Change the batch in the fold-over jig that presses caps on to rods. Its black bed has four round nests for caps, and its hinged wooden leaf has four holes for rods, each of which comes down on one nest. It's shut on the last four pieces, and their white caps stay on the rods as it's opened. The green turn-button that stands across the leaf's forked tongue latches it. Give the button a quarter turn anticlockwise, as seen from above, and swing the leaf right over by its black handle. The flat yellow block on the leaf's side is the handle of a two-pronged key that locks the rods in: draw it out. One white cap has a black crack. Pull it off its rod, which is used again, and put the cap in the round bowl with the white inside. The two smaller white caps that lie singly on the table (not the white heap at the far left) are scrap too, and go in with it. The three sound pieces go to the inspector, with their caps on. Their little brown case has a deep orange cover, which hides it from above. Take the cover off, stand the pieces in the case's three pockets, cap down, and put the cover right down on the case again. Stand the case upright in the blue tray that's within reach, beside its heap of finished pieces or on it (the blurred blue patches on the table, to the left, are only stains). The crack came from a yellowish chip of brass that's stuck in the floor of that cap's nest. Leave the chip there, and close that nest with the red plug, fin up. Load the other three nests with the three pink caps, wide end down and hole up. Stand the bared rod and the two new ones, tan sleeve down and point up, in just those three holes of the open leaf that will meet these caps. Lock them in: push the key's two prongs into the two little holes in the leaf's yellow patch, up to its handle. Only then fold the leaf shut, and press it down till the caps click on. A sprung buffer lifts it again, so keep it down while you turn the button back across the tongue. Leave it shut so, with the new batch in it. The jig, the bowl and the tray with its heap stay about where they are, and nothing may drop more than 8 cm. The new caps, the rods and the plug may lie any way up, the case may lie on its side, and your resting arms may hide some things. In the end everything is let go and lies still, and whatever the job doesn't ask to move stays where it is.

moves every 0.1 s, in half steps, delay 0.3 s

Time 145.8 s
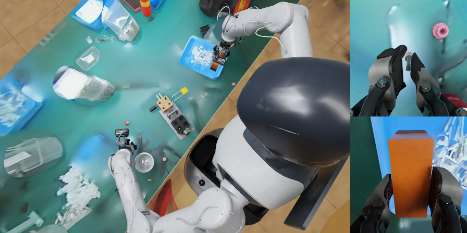C579 R570779395491597475410502543045e602652371 L435786269494591542600502509004e474688183

L502504496
L502504496
L503504497
L503504497
L502504496
L502504496
R500500500500500500516 L501496499
R500500500500500500516 L500488500
R499494501500500500511 L507468510
R499486501 L513450523501502501497
R503470494500506500500 L534438550504506502497
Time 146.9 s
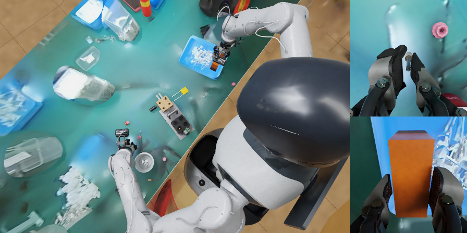C579 R570779395491596475409502542053e603652371 L436786268494591541600502509004e474688183

R509456489500512500500 L552438566504510502497
R523448469501528501500 L571448587504512502497
R535446449503540500500 L579460596503512500497
R549464420499550501479 L587470599504514499497
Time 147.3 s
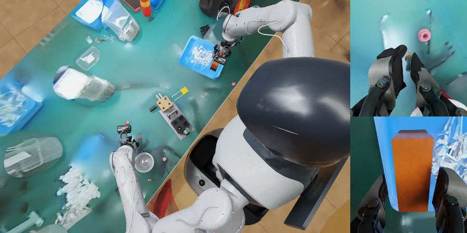C579 R570775394490597476411502545059e606649371 L441778273495591541600502507004e473686183

R554482408499556501479 L586476598503512500497e507540558
R562506398499558501487e618498466 L586482598503512500497e512544567
R559518401499556501500e591502469 L590484602504512499497
R550540406496558501500 L587490596503512500497
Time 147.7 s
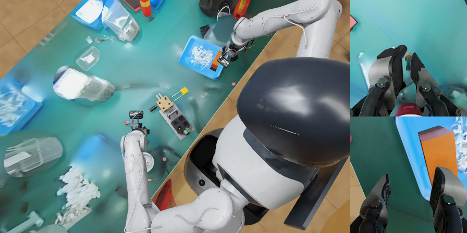C579 R579768383485597483429502571046e624640368 L457771291498591541600502499004e472690191

R549554420499556499500 L586492598503512500497
R540560437497546497500 L583502592503510500497
R528560450496536498500 L581510589503510500497
R511540474497522500500 L563518570500510500497e536526570
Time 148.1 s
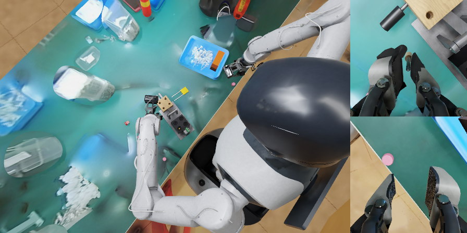C579 R589774367479597492465500594039e640641363 L475770311502591542600502491004e475697206

R505520485497512500500 L547522555500508500497e534522555
R497506500e497504503 L525520531
L512512513
L501506504
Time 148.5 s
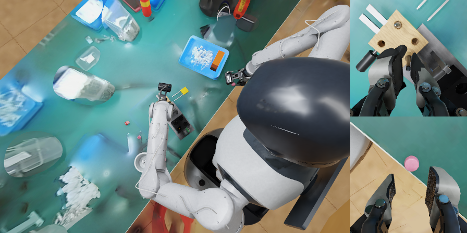C579 R594783359479598495487502599039e646650362 L489772327505590542599503483004e480702221

hold
hold
hold
R500504500 L500500500
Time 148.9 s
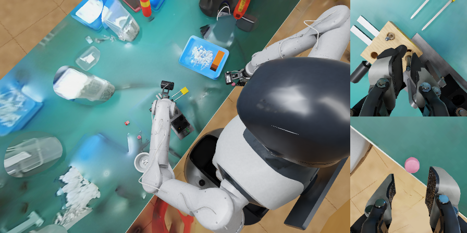C579 R594784359479598496488502599039e645651362 L492775329505590542598502483004e483703225

R500508500 L500502500
R501514499 L501506499
R500518497 L500510497
R500520497 L500512497
R500520497 L500514500
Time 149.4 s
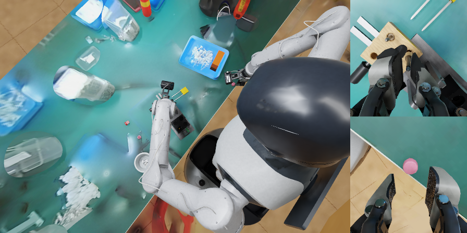C579 R593785359479598496488501599039e646652362 L492775329505590543598502483004e483703225

R500518497 L501514501
R497516497 L501514499
R497514497 L500514500
R500512497 L500514500
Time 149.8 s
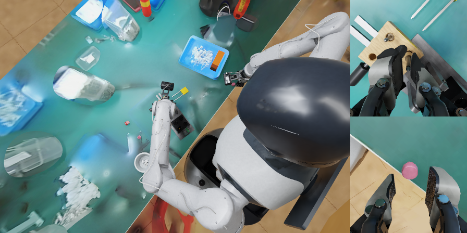C579 R593789359479598496488501599039e649658360 L492777329505590543599502483004e484704225

R500512497 L500514500
R500510497 L501514499
R499506499500500500472 L501508499
R500502500500500500472
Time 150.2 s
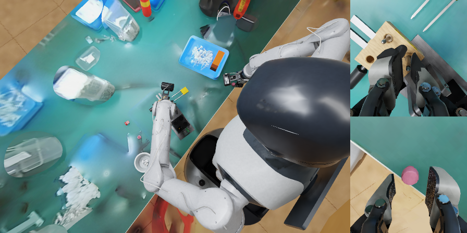C579 R593791359479598496488501599039e653663358 L492780329505590543598502483004e484704226

R499500501500500500483
R500500500500500500491
R499500499500500500491
R499500499500500500491
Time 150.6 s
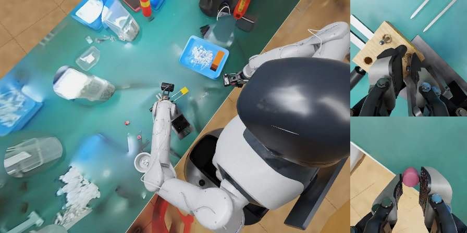C579 R593792359479598496488502599021e654665357 L492781329505590543599502483004e485705226

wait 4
R500494500 L500500500500500500514
R500488500 L500500500500500500513
R497464497500496506490 L500494500500500500509
R493444493498492513490 L499486501
R483418491498482521490 L499468501506502500500
R465400488496478531490 L494452503511502498500
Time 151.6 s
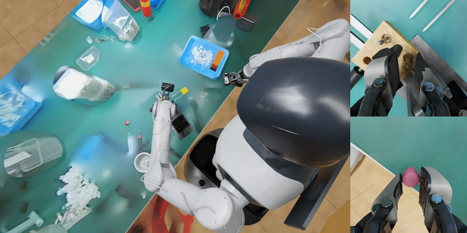C579 R592790359476597496489501599021e651660359 L492782329506590543598502483014e485705225

R446402485494478535490e453410496 L492438500524508494500
R430414480494478538490e471442494 L492430497536514492500
R418426469491478538490 L488432484546516488517
R408434464488478540490 L488430478552518486517
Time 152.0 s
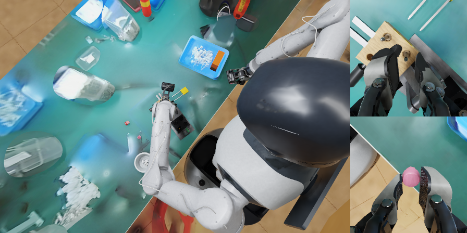C579 R585773356458590489478502597021e640640363 L493775329508587548598502480015e483704221

R393438462485478543490 L483438467550518484510
R390444462484478542490 L482438465549518483500
R389450461481478542490e519576512 L479444459546518480500
R387454459478480541490e519600509 L477448456545518478500e512502460
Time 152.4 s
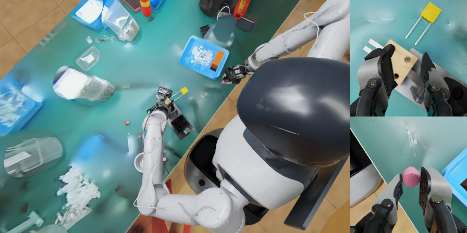C579 R567757349437573473461501592021e638637363 L492760327525564573594501467030e479702204

R401466463478482536490 L475452455545516475500e511506476
R436482474485492525490 L481474476525506486500
R431486465483486523490 L483476475523508487500
R408480452476478530490 L499452472538516476500
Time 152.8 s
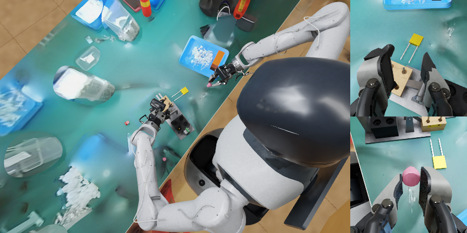C579 R544745340425547453446499584020e639650365 L491746320545529584588501452031e479701194

R391480442476474533490 L494458473541516471500
R394488434473474530490 L508468490534514475500e495504551
R391488434470474530490e370588491 L511478503525512480500e490498558
R399492433472474528490e385598475 L510488508516510491500
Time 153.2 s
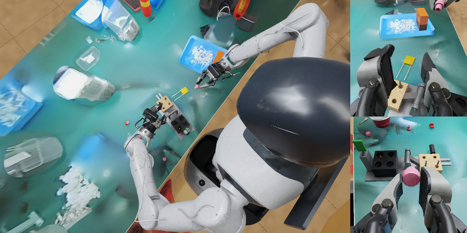C579 R526737334422521441439497579020e621659370 L490738313556500583583501444031e480702195

R407492436472478528490 L505498509506504497500
R430498447478484520490 L501496507
R450504456487488512490 L498494504
R476504476494494505490e480536481 L497496503e488486508
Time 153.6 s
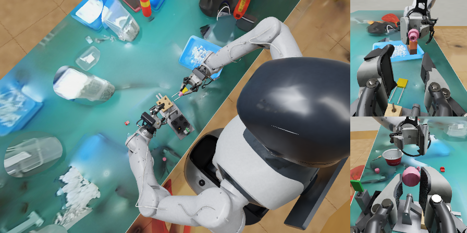C579 R506732323433490427427497568020e597673369 L492734313561480577578500438031e480703204

R493502490e502518493 L497496503e488486508
hold
L496496501
L496496501
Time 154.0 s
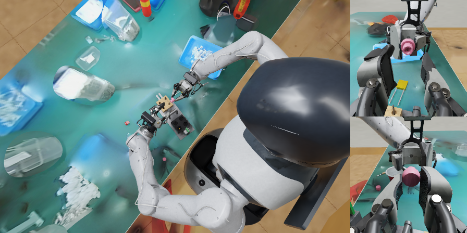C579 R498732316439479423422496563020e585683363 L493734314561479577578500438031e479702205

L499496501
hold
hold
hold
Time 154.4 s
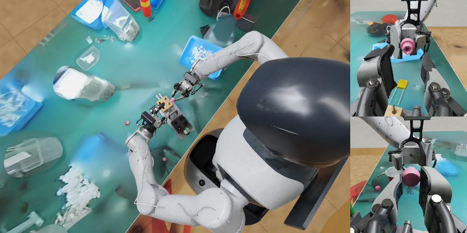C579 R498732316439479424422497563020e586684363 L492733314561480577578500438031e479702205

hold
L501500504
L504500507
L512500516500504500500
L517498522e494494529
L520498525e493492528
L522502521500504500500
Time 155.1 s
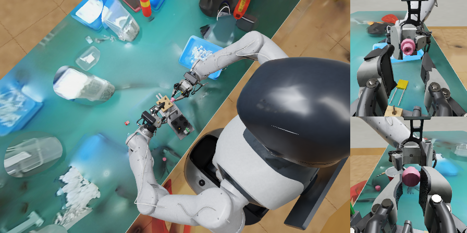C579 R498732316439479424422497563020e586684363 L493734315561480576578500438031e479702206

L518502516
L509500510
L504500504500500500476
L501500501500500500476
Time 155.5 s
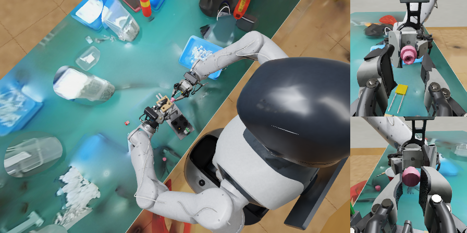C579 R498732316439479424422497563020e586684363 L497733319563479575577500436031e478701210

L501500501500500500486
L501500501500500500494
L501500501500500500494
L501500501500500500494
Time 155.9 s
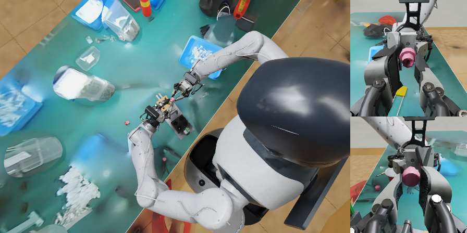C579 R498732316439479424423497563020e586684363 L497733320563479575577500436014e478701211

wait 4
R499500499500500500516
R499500499500500500516
R499500499500500500512
hold
hold
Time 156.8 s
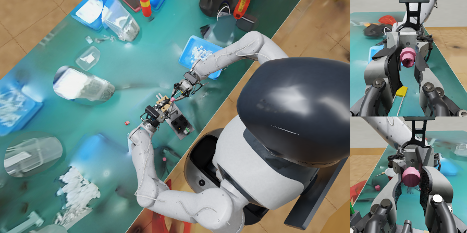C579 R498732316439479424423497563028e586684363 L498733320563479575577500436014e478701211

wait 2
R504500507 L497500497
R508500512 L495500494
R521500527506500495500 L491500490
R531502540513500488500 L489502485497500503490
R540500556525502480500e572450535 L490508477487498509490e476470465
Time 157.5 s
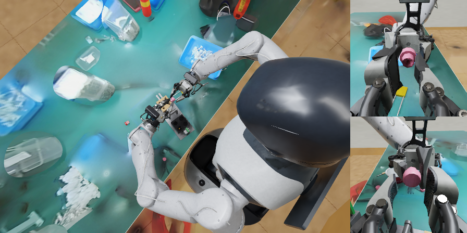C579 R498732316439479424422497563035e587683364 L497733320563479575577500436014e478701211

R546498563535502473500e587434537 L492512470479496516490e469460447
R547490573540504469500 L504524466470496527490
R549488572543502467500 L517530468462496532490
R549488569543502467500 L531532472459496535490
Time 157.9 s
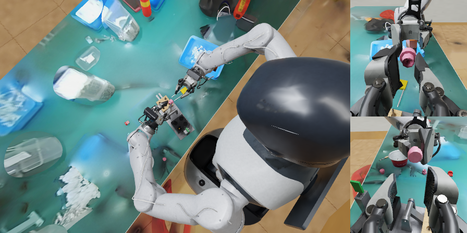C579 R505735323438497421421498562035e595676368 L495735316562486577578500437014e476698206

R548488570544502468500 L536534478459496535490
R538486557534502475500 L543538482456496532490
R528486545526502481500 L542540486456496532490
R517494525516500488500 L539542489456496532490
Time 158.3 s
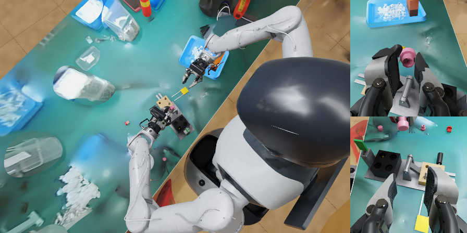C579 R515736336443538427421500562035e610660372 L498744311557525579581501441014e471689193

R505492512507500496500 L537544490454496533490
R504498504 L537546493454496533490
L536546497455496530490
L530550497453498529490e507528588
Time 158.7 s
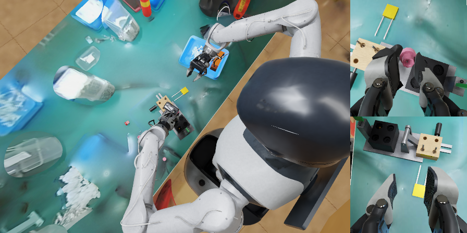C579 R520736344449556435421500562035e616652372 L503755307542563566584502445014e469685193

L524552500453498529490e516532599
Re489486499 L517550501462496524490
Re486484499 L513546499468496518490
L506536497478498512490
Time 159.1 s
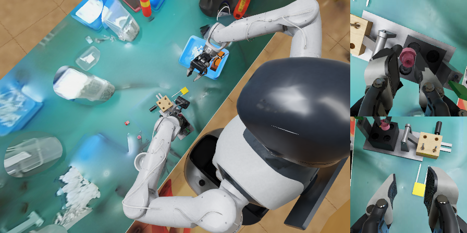C579 R521736344449557435422500562035e616652371 L508766305521589539585503448014e469688207

L504524499490500507490
L500514497
L500506497
hold
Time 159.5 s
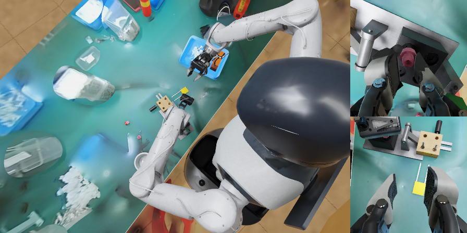C579 R521736344449557436422500562035e615650371 L510774304510597521586502450014e473691221

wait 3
L499502499501500499490
L500504497503500497490
L502508496502500496490
L503512497
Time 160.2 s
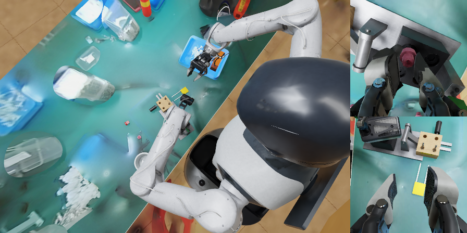C579 R521736344449557436422500562035e615650371 L510775304509598520587503450014e473692222

L500514500
L500514500
L503514503
L501510501
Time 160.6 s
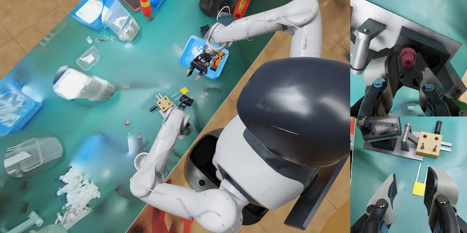C579 R521736344449557436422500562035e615650371 L510777303510597521587502450014e473692221

L500506500
hold
hold
hold
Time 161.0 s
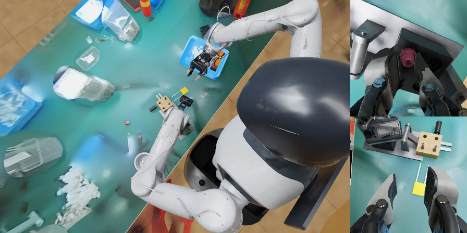C579 R521736344449557436422500562035e615650371 L510779304511597521587501450014e474693221

hold
L500500500500500500514
L500500500500500500512
L500494500500500500509
L500488500
L492470485497506503500
L484452474496510504500
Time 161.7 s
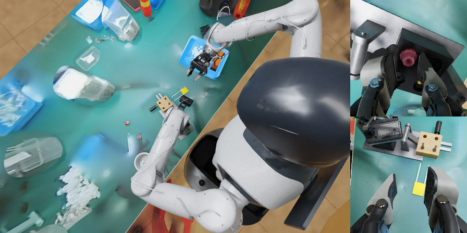C579 R521736344449557436422500562035e615650371 L510779304510597521587502450023e474693221

L470446446493520507500
L459448422488528511500
L447464400485530513500
L446476390487532515500
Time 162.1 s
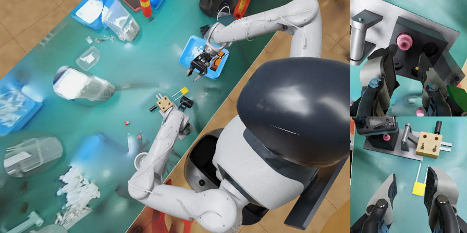C579 R521736344449557436422500562035e615650371 L508773298510598517583501444024e471689218

L445490385487530515500
L449494390487530515500
L449500387488532516500
L448504386489532518500
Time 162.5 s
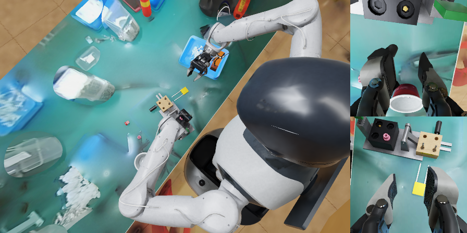C579 R521736344449557436422500562035e615650371 L498767278504600506568502427024e466681206

L448512380489532518500
L449514381489532518500
L455522382491530517500
L459528389492528515500
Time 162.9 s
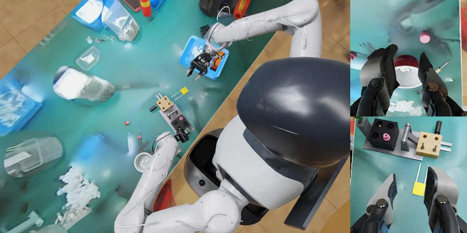C579 R521736344449557436422500562035e615650371 L486767254491600498547503412024e466674190

L462542389491530517500
L461552392492530518500
L471562405495526515500
L477566421494524514500
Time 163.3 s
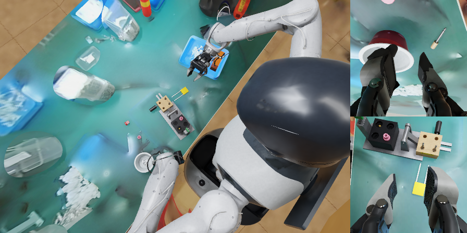C579 R521736344449557436422500562035e615650371 L475772232476597497524503403024e471668173

L490550450494516508500
L500532476497508503500
L502514496
L502504496
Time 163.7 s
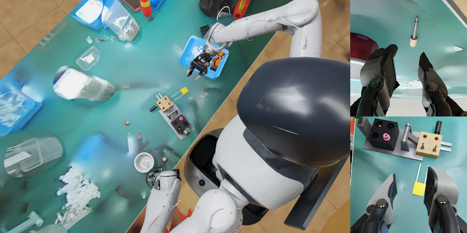C579 R521736344449557436422500562035e615650371 L468784216464593500505501400024e476667165

L500500500
hold
hold
L501506501500502500500
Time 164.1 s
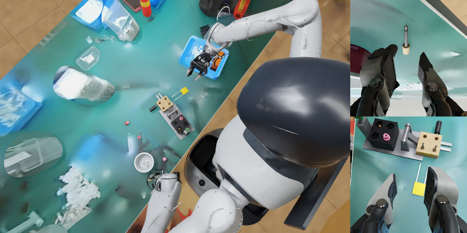C579 R521736344449557436422500562035e615650371 L468787214463593500502501400024e475668166

L504510502
L508520503500504500500
L508528503500506500500
L506530500
L504530499
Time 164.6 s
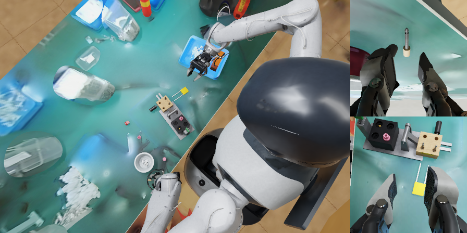C579 R521736344449557436422500562035e615650371 L468788215463593501501501400024e475669167

L503522500
L503514500
L503506500
hold
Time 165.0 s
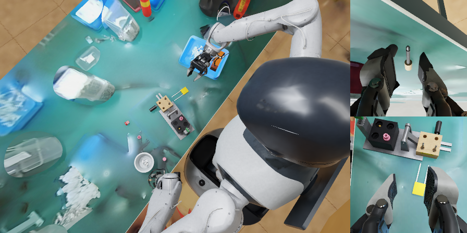C579 R521736344449557436422500562035e615650371 L469794215463593501499501400024e474672170

L501502499500502500476
L501502499500502500476
L503502497500500500488
hold
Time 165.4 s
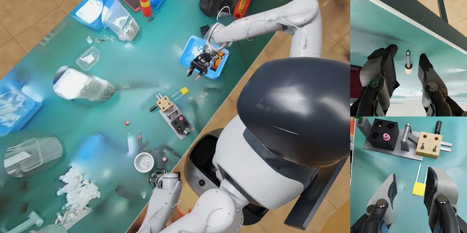C579 R521736344449557436422500562035e615650371 L469795215463593502498501400018e474673170

hold
hold
hold
hold
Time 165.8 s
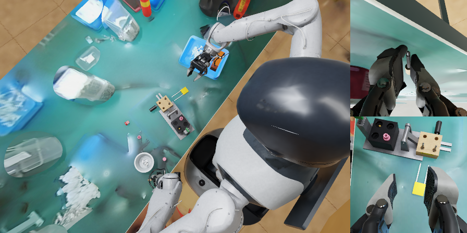C579 R521736344449557436422500562035e615650371 L469795215463593502498501400003e474673170

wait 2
L500494500
L500488500
L501466510502496493498
L501446518502490487498
L498422548504480475498
L502410571506474462498
L495418602513472461498
